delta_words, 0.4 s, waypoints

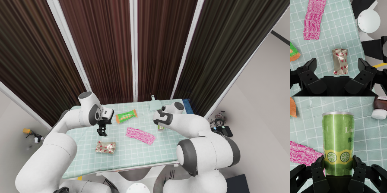R 158 1023 553, -23 96 12, 97 24 -3, 53. L -230 862 422, 19 98 -10, -15 -7 -99, 85. Camera 1161, 2 77 64, 100 -2 0

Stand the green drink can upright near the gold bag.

R left 68 up 15 near 21 tipaway 9 ccw 24 close 40 L right 35 down 23 away 71 tipnear 8 cw 8 tipright 22
